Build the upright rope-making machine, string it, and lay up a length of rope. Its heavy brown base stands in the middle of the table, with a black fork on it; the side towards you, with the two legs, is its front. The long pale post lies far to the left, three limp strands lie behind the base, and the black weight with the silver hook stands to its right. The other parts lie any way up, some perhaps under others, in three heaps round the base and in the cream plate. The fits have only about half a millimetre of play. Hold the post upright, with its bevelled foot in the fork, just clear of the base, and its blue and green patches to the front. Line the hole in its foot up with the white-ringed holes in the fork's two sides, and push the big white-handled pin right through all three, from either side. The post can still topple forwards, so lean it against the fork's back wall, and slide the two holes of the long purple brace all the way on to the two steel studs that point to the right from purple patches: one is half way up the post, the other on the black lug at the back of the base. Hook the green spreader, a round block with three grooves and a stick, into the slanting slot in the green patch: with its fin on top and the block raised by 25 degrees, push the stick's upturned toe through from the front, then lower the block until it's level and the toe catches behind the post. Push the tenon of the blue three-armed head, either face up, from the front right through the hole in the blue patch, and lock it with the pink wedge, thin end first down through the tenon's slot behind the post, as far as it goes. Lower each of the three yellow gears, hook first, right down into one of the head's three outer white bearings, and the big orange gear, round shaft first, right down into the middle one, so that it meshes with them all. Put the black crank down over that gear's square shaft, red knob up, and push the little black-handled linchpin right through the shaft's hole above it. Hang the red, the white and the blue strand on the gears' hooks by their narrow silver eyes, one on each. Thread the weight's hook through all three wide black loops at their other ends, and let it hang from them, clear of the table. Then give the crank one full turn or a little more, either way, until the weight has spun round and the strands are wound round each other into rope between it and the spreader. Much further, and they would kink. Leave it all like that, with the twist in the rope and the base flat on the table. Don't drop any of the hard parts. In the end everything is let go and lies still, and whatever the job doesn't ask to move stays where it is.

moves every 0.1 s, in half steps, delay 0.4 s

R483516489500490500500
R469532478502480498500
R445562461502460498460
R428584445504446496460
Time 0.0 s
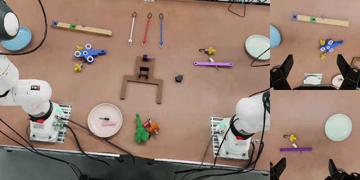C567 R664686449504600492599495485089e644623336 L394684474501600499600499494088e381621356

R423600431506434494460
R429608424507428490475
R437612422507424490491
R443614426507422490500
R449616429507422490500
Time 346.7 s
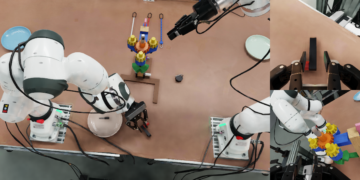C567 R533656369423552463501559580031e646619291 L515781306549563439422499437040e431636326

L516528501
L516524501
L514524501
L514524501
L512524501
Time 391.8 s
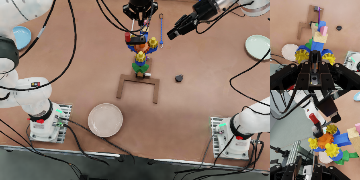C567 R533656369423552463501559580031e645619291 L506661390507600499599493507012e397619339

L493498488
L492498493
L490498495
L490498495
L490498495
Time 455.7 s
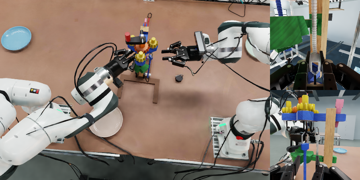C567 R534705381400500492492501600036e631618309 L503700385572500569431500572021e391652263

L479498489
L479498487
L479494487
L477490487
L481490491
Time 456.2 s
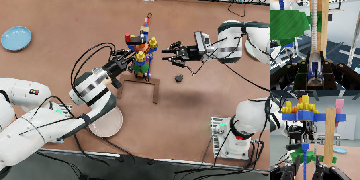C567 R534705381400500492492501600036e631618309 L502700383572501569431500572021e387651263

L484490493
L488488497
L488486501
L488484503
L488484503
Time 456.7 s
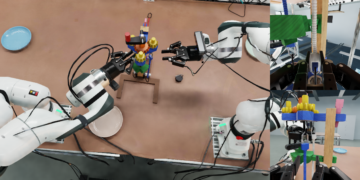C567 R534705381400500492492501600036e631618309 L500701381573502569431500573021e384650263

L490484501
L492484499
L494486498e489512491
L496490498e492508495
L498496498
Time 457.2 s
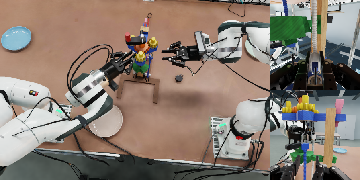C567 R534705381400500492492501600036e631618309 L499700381573502569431500573021e383651262

hold
hold
L502504502
L502504502
L502504502
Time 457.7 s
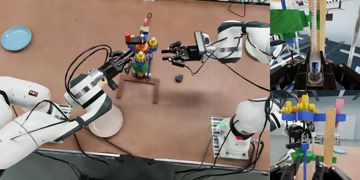C567 R534705381400500492492501600036e631618309 L498698381573500569431498573021e382653261

L502504502
L502504502
L502504502
L502502502
L502502502
L502502502
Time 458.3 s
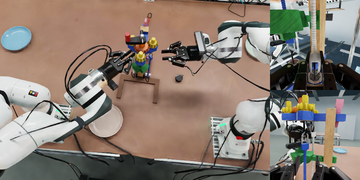C567 R534705381400500492492501600036e631618309 L498698381573500569431498573021e382653261

L502502502
L502502502
L502502502
L502508502
L504514504500500498490
L504520504502502496490
L504526504504502496490
L504528504506504496490
L504528504506504494490
L504526504504504494490
L502524502502502494490
L502524502
L502522500
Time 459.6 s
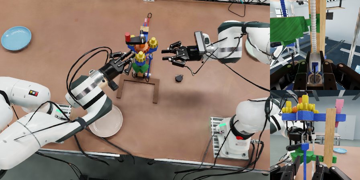C567 R534705381400500492492501600036e631618308 L499701381573497568432498573021e384653260

L502522500
L500524500
L500526502e514510495
L498532500e516510495
L500500500500500500490
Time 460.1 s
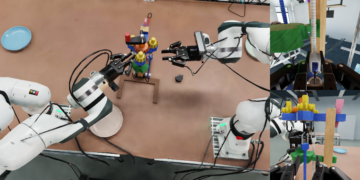C567 R534705381400500492492501600036e631618308 L499704382573495568432498573021e386655260

L500500500
hold
hold
hold
Le498500500
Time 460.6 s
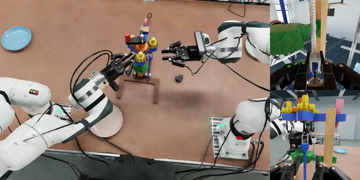C567 R534705381400500492492501600036e631618308 L499704382574493567432499574021e387655260

Le498500500
hold
hold
hold
hold
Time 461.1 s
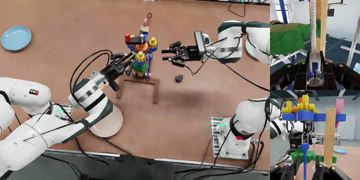C567 R534705381400500492492501600036e631618308 L499704382573493568432499573021e387655260

L500500498502502500515
L500500498502502500515
L500500498502502500515
L500500498502502500506
hold
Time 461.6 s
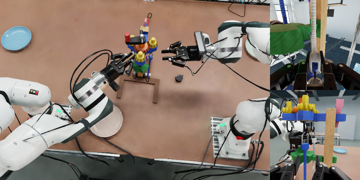C567 R534705381400500492492501600036e631618308 L499704382573494568432499573021e387655260

hold
hold
hold
hold
hold
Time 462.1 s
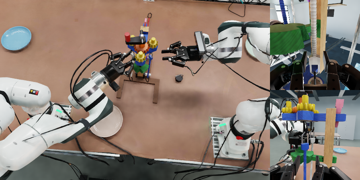C567 R534705381400500492492501600036e631618308 L499704382573494568432499573036e387655260

hold
L485500483
L468502468
L439512460498496496500
L415518459495490490500
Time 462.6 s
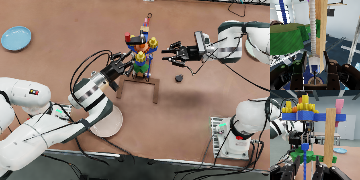C567 R534705381400500492492501600036e631618308 L499704382574493567432498574036e386655260

L400534500493478480500
L394546539490470471500
L391558577486460465500
L392562599483454459500
L393562609477450453500
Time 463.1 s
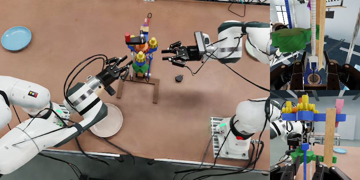C567 R534705381400500492492501600036e631618308 L491709377572494569431503572036e380658258

L393562611473446450500
L393560607470444446506
L392558603468442444506
L398558593466444442506
L403558586462444442500
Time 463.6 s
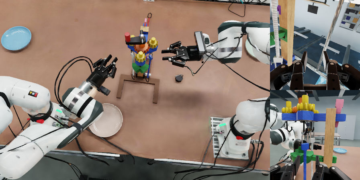C567 R534705381400500492492501600036e631618308 L472720389553488584420525554036e382665254

L407560582460442440500
L409564578456442441500
L411562576456440439500
L415558574456440437500e590394616
L418556569456440437500e577386629
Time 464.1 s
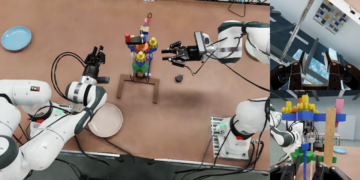C567 R534705381400500492492501600036e631618308 L449726410515489598422560518042e402665258

L424554567456440435500
L430554565456440433500
L436550564456442433500
L444548562456442435500
L450544563456444435500
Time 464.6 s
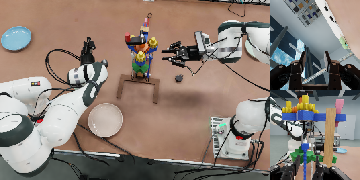C567 R534705381400500492492501600036e631618308 L432731423483506598444582486042e416656270

L458542563456444435500
L464540562456446435500e426376691
L472538564456446433500e402386693
L476536564456446433500
L484536563456446433500
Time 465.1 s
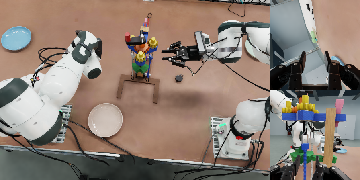C567 R534705381400500492492501600036e631618308 L416735435458534584488590457042e421640292

L490534565458446433500
L500532564458446433500
L508530566460446434500
L520528569462448434500
L531526570464448432500
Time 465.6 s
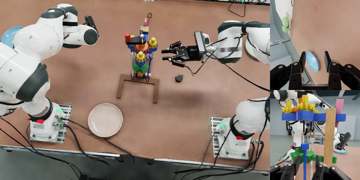C567 R534705381400500492492501600036e631618308 L407738445451565558536576445042e409624318

L549528569464448432500
L561526570463448430500
L591532568464448432500
L615536569466446432500
L644542561472456444500
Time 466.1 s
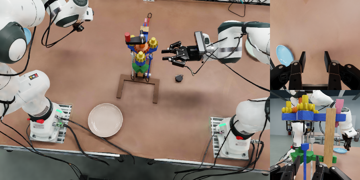C567 R534705381400500492492501600036e631618308 L406742454465590525579542456042e389620345

L664546554479468455500
L675546541484480469500
L673542535489488481500
L665538533495492490500e546572597
L657538534498494494500e558572586
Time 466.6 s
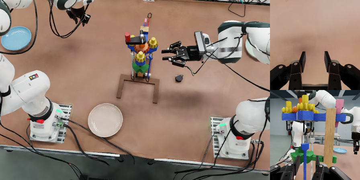C567 R534705381400500492492501600036e631618308 L423748463492600504597509475042e375627367

L652540532498494494500
L648542530498494494500
L648546528498494494500
L648550528498494494500
L650552526496494494500
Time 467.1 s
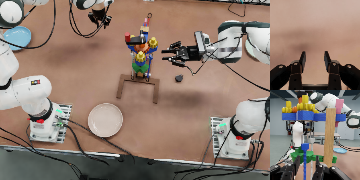C567 R534705381400500492492501600036e631618308 L451755463497600501598503478042e380637382

L650554526496494494500
L650554524496494496500
L650556524498494496500
L650556522498494496500
L650558522498494496500
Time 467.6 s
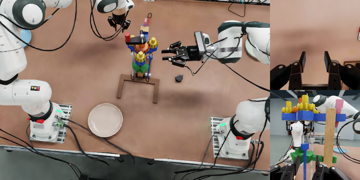C567 R534705381400500492492501600036e631618308 L482762461498600501597502478042e396650391

L628552524496492496500
L608548527496492496500
L564538534496492496500
L531528538498492496500
L504520538498492496500
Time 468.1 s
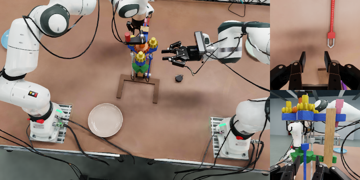C567 R534705381400500492492501600036e631618308 L510769458498600501597502477042e414665394

L492514537498494496500
L490510531498496496500
L492510525
L493512518
L497512512
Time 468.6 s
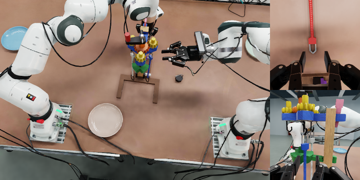C567 R534705381400500492492501600036e631618308 L519772459498600501598502479042e423677393

L500508504
L504502498
L506498496
L504496496e506494494
L500496498
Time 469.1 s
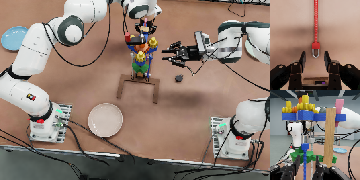C567 R534705381400500492492501600036e631618308 L518774463499600500598501482042e423678394

hold
L500496498
L502494498
L502494498
L500492498
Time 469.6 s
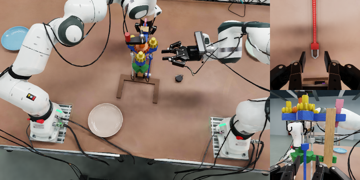C567 R534705381400500492492501600036e631618308 L518774463500600499598500480042e423679394

L500494498
L498496498
hold
L496504496
L498504496
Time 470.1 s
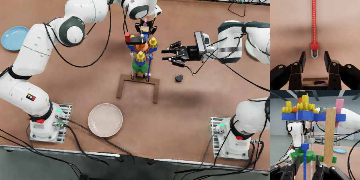C567 R534705381400500492492501600036e631618308 L518774463500600500598500480042e424679394

L498504496
hold
hold
hold
hold
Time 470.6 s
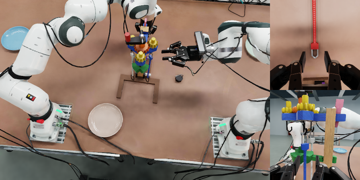C567 R534705381400500492492501600036e631618308 L518774463500600500598500480042e424678393

hold
L498504502
L498510500
L500516500
L500520500
L502524502
L504526504
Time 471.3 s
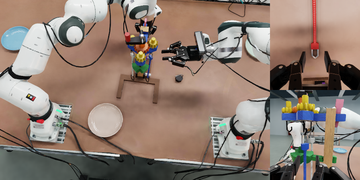C567 R534705381400500492492501600036e631618308 L518774463500600500598500480042e424678394

L504528504
L506528504
L508530503
L510532503
L510534503
